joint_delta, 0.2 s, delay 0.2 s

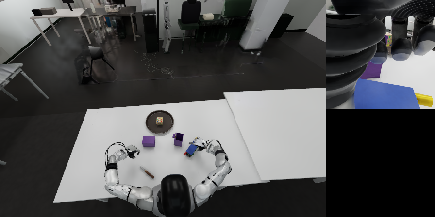R joints -80 -69 129 35 -12 -37 -41, 343 -212 80, 16 14 -98, -64 -74 -21, 70, tips -13 -61 135, -14 -147 129, 4 -79 86, 19 -84 84, 33 -87 74. L joints -55 79 -76 29 3 -47 -15, 292 235 101, -18 -12 -98, 80 -60 -8, 23, tips -11 78 134, -13 114 133, -1 79 85, 14 83 83, 28 83 77. Camera -73 42 1062, 64 -2 -77, -6 -100 -2

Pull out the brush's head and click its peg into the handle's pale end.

R425420497237366643491504i500500500m500500500r500500500 L500500500500500500500504
